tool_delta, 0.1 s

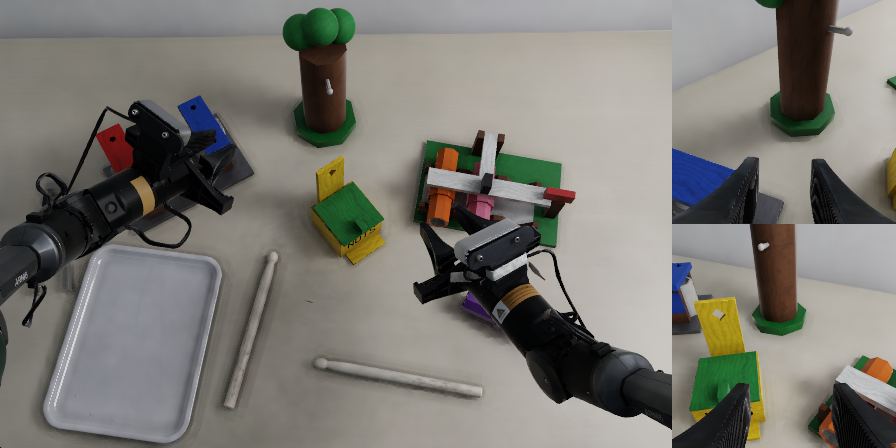R 136 702 317, -44 32 84, 89 4 46, 43. L -158 700 430, 54 44 71, 78 5 -63, 27. Camera 856, 0 91 41, 100 0 0

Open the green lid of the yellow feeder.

R489481520505500497499 L503482489505501498501
